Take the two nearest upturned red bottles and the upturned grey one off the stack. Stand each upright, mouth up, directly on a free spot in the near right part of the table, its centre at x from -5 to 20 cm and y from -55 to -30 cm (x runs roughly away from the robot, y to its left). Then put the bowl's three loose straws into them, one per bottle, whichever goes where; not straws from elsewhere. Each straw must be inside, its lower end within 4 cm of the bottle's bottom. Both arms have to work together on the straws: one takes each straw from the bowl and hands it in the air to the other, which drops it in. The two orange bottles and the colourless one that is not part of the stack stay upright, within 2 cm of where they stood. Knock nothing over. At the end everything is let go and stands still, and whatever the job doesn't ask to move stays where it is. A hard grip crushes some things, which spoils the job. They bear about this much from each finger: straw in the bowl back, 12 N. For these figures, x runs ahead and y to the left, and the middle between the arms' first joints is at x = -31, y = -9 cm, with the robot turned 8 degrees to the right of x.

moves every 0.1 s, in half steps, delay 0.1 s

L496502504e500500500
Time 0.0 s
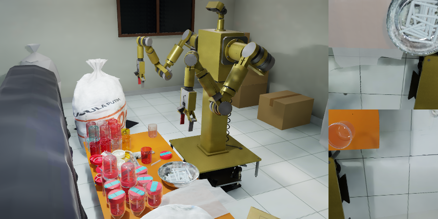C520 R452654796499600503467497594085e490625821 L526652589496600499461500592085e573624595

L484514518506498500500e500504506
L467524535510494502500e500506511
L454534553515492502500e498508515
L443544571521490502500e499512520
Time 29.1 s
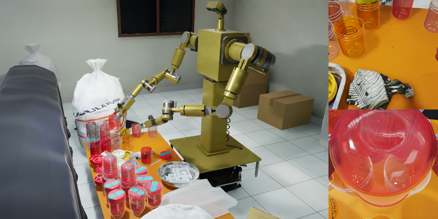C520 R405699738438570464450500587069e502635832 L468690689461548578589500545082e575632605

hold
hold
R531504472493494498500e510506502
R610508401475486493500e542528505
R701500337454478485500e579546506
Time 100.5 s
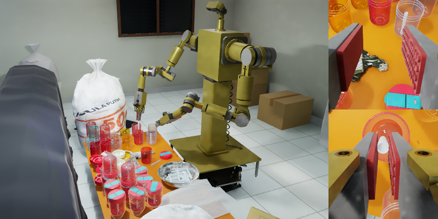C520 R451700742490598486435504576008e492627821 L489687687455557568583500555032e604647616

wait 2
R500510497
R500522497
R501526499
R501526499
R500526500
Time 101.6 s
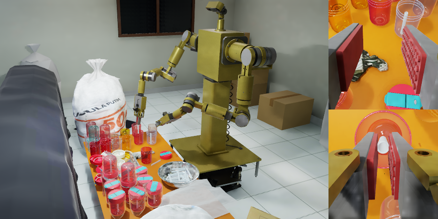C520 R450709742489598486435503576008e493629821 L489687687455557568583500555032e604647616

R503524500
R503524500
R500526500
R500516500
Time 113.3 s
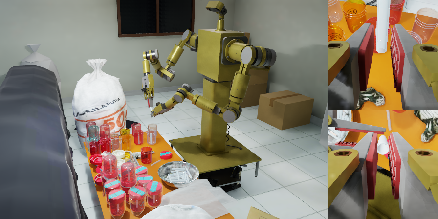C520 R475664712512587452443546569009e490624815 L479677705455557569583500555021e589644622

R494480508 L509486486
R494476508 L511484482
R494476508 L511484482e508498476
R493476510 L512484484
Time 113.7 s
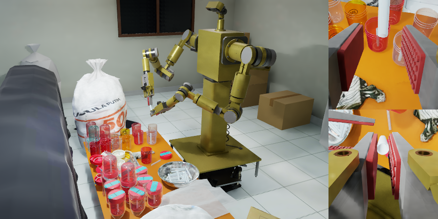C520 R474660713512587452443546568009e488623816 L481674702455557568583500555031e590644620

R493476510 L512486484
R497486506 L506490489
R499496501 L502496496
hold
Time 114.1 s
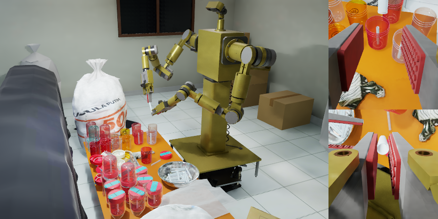C520 R473657715511587451443546568009e487622817 L482672700455557568584500555031e591644617

hold
R452564555515508505500e503506527
R361696704552522515500e510514588
R397656671542516510500e508510571
R402658739553514511500e512504581
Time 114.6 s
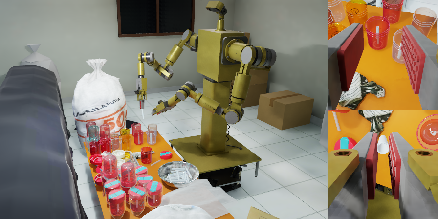C520 R457678737502595469447528580009e488623825 L482672700455557568583500555031e591644617

R426610677541510509500e509500557
R455584661535508506500e508498547
R474542587518502505500e505500526
R493516537507502499500
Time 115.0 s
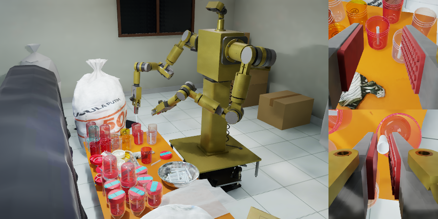C520 R443699772495600496452501588009e490623836 L482672700455557568583500555031e591644617

hold
hold
hold
hold
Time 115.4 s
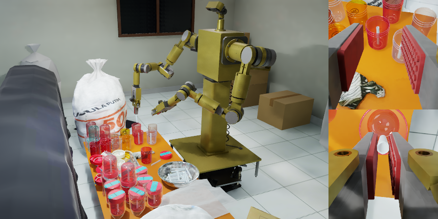C520 R443700774496600497452500588009e490623838 L482672700455557568583500555031e591644617

R501512501
R500522503
R499524501
R501526501
R503528500
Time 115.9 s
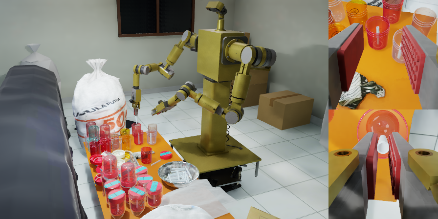C520 R442704774495600497452500588009e491624838 L482672700455557568583500555031e591644617

R501528501
R500526500
R500526500
R503526500
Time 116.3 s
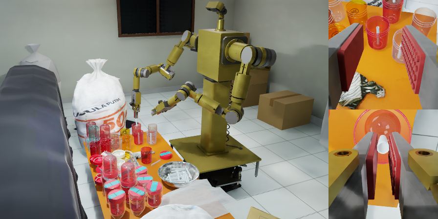C520 R442709774495600497452500588009e492625837 L482672700455557568583500555031e591644617

R503526500
R500526500
R501526501
R501526501
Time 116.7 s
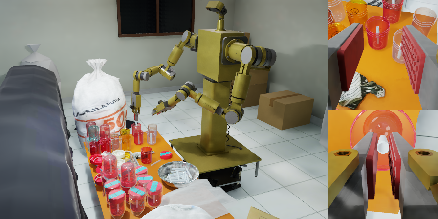C520 R442715774495600497452500588009e493626837 L482672700455557568583500555031e591644617

R501526501e497496503
R500516500500500500531e494494505
R500506503501500501531
R500502500500500500523
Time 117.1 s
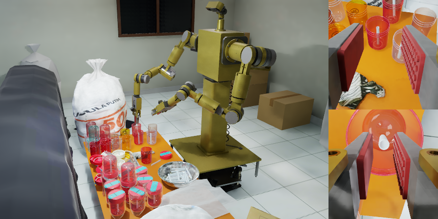C520 R443719774496600497452500588026e493627837 L482672700455557568583500555031e591644617

R500502500500500500505
R500488500
R501478501
R500476500500500500540
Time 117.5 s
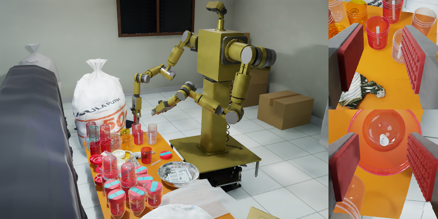C520 R443718774495600497452500587039e493626837 L482672700455557568583500555031e591644617

R500478500500500500540
R499486499500500500534
R497486500500502500515 L500490500500498500540
R500480500 L500480500500500500540
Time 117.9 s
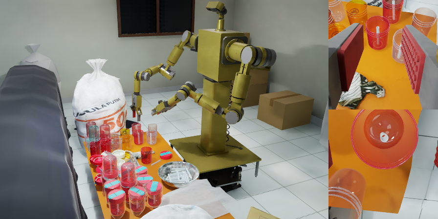C520 R443714774495600497452500587080e492625838 L482672700455557568583500555036e591644617

R500478500 L500476500500500500540
R500478500 L500474500500500500522
R500478500 L499474501500500500510
R500478500 L499474501
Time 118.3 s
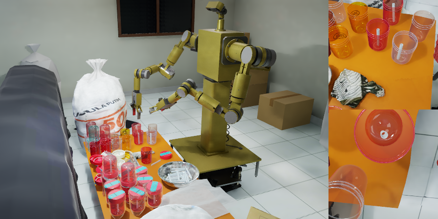C520 R444710774496600497452500588082e491624838 L483667699455558568583499556080e590644616

R499478501e490488507 L500474500
R499476501 L500474500
R499486501 L500486500
hold
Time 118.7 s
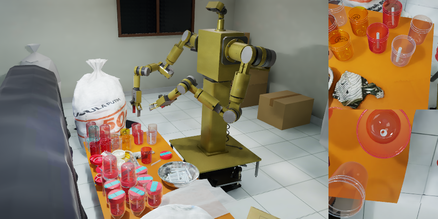C520 R443705774495600497452500588082e490623839 L483663699455558568583499556081e588643616

hold
hold
hold
hold
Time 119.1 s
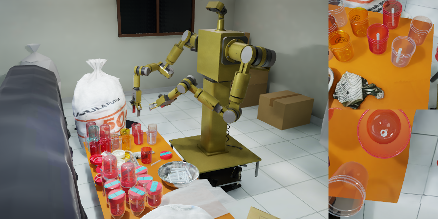C520 R443705774495600497452500588082e490622839 L483662699455558568583499556081e588643616

hold
hold
hold
hold
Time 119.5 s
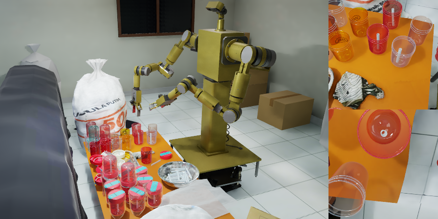C520 R443705774495600497452500588082e490622839 L483662699455558568583499556081e588643616

hold
hold
hold
hold
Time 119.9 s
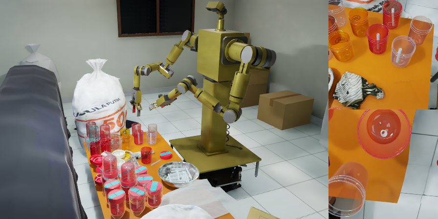C520 R443705774495600497452500588082e490622839 L483662699455558568583499556081e588643616

done
